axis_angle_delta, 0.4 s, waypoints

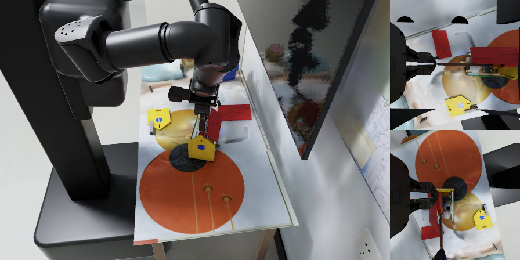R 308 -56 186, 4 15 -99, 28 95 16, 15. L 386 232 152, 0 2 -100, -96 29 1, 5. Camera 194 -895 1032, 7 70 -71, 100 -9 0

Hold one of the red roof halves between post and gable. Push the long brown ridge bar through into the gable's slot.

right position: 0.0 0.0 -0.9; rotation: -0.84 -0.06 -0.54 0.1; gripper: 0.0
left position: -0.1 -0.3 0.0; rotation: -0.39 0.00 -0.92 0.1; gripper: 0.0
